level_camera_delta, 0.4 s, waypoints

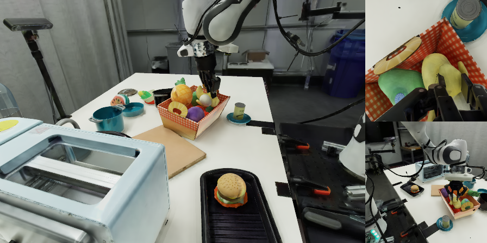R 102 304 753, 20 97 15, 39 6 -92, 26. Camera 431, -2 49 87, 100 4 0

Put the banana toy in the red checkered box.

R507506499503501500474
